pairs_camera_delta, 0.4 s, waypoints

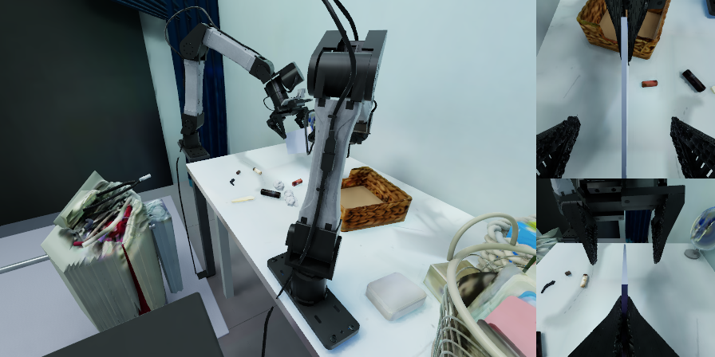R 135 -127 834, -52 -2 85, 84 -21 50, 4. L 91 -154 897, 38 91 -14, -83 27 -49, 93. Camera 437, 0 -87 -48

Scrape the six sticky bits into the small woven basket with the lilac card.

R: position x=+1 y=-2 z=+0 rotation rx=+1.8 ry=+0.7 rz=-2.0 grip=-4 | L: position x=+0 y=-2 z=-2 rotation rx=-0.2 ry=+0.2 rz=+0.1 grip=+1
